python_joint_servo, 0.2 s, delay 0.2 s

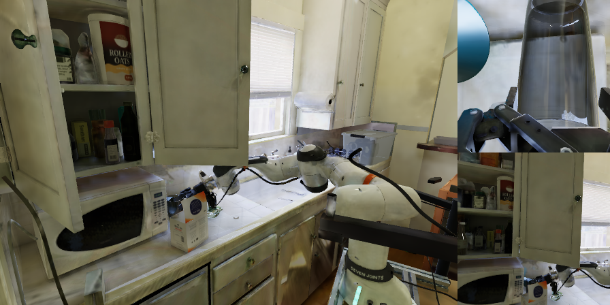R joints 123 -83 -108 -87 -4 152 -89, 809 44 106, 49 79 -37, -85 53 0, 86. Camera 1 806 632, 53 -81 -24, -84 -55 0
arm.servo_j([2.151, -1.442, -1.891, -1.522, -0.070, 2.652, -1.558])
arm.gripper.move(0.086)

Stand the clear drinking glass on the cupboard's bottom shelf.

arm.servo_j([2.200, -1.434, -1.909, -1.481, -0.033, 2.661, -1.561])
